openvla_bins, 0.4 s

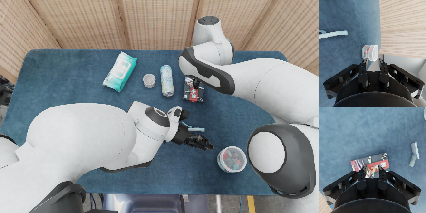R 176 -110 900, 6 52 85, -36 81 -47, 36. L 177 155 737, 85 43 29, 41 -21 -89, 38. Camera 848, 1 -38 -93

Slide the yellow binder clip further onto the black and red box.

127 119 110 128 128 128 107 128 127 128 127 128 127 113
